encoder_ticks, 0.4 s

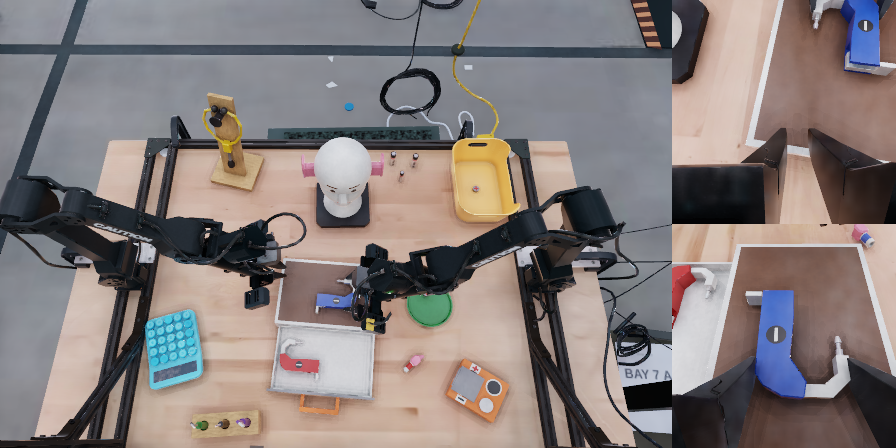R joints 9 102 46 10 9 10, -41 -33 59, 5 71 -71, 100 -7 -1, 64. L joints -1 82 37 -8 -4 -6, 2 117 78, 5 -60 -80, -100 -9 0, 15. Camera -308 -17 1031, 40 2 -91, 1 -100 -1
2149,3207,2575,2158,2148,2160,64,2035,2986,2469,1957,2002,1985,15

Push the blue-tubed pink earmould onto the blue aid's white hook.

2149,3207,2575,2158,2148,2160,23,2128,2877,2356,1946,2010,1992,28
